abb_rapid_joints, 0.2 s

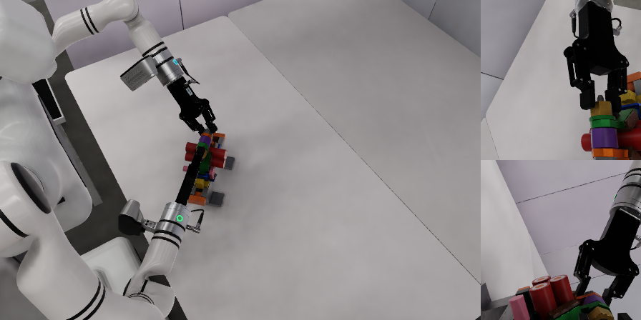R joints 9 106 -165 -60 45 -58 272, 314 -13 160, 71 70 1, 18 -19 97, 33. L joints -26 -110 86 81 111 79 -48, 366 43 164, 19 -73 -66, -50 50 -71, 30. Camera 115 -540 935, 29 50 -82, 86 -51 0
T_ROB_R: MoveAbsJ [8.8,106.1,-165.2,-60.3,45.3,-58.0,271.5], vmax, fine, tool0;
T_ROB_R: g_MoveTo 32.7;
T_ROB_L: MoveAbsJ [-26.0,-110.1,86.1,81.4,110.7,78.8,-47.5], vmax, fine, tool0;
T_ROB_L: g_MoveTo 30.4;

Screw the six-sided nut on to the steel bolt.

T_ROB_R: g_MoveTo 31.7;
T_ROB_L: MoveAbsJ [-25.7,-110.2,86.0,81.6,110.9,78.6,-47.5], vmax, fine, tool0;
T_ROB_L: g_MoveTo 29.5;
